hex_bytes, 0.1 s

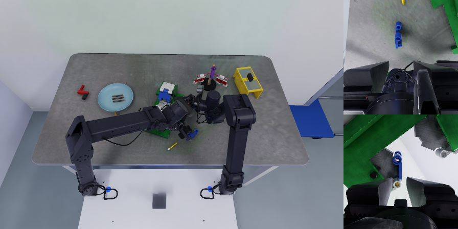R 46 813 589, -95 2 31, -26 -57 -78, 23. L 78 774 408, 51 81 31, -54 2 84, 43. Camera 928, 2 85 52, 100 -2 0

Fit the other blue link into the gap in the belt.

7E77E57AD800800800B9E84B7E786880080C80480F
